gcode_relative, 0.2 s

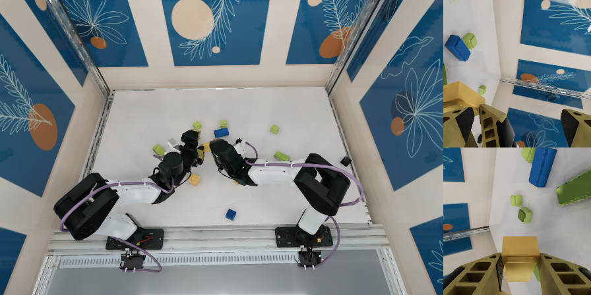R 323 12 119, 79 35 -50, -42 -29 -86, 32. L 316 66 179, 88 -46 -11, 17 10 98, 84. Camera -176 -5 939, 52 -1 -86, -2 -100 0

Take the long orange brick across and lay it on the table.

T1 G91 G1 X1.5 Y2.0 Z-3.4 A4.0 B-6.5 C-2.3 S26.2
T2 G91 G1 X0.8 Y-0.1 Z-0.6 A0.0 B0.0 C0.0 S83.5
